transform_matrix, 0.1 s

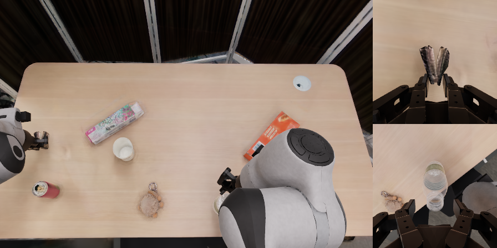R 228 -213 237, -15 16 -97, -73 -68 0, 62. L 464 405 73, 15 1 -99, 8 -100 0, 23. Camera 191 -74 890, 37 -4 -93, -7 -100 2
right matrix: 0.666 -0.730 -0.152 0.228 -0.711 -0.683 0.164 -0.213 -0.223 -0.001 -0.975 0.237; gripper: 0.062
left matrix: 0.985 0.079 0.152 0.464 0.078 -0.997 0.012 0.405 0.152 0.000 -0.988 0.073; gripper: 0.023

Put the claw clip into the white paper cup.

right matrix: 0.666 -0.730 -0.152 0.228 -0.711 -0.683 0.164 -0.212 -0.223 -0.001 -0.975 0.251; gripper: 0.064
left matrix: 0.987 0.079 0.138 0.464 0.079 -0.997 0.007 0.397 0.138 0.004 -0.990 0.090; gripper: 0.004
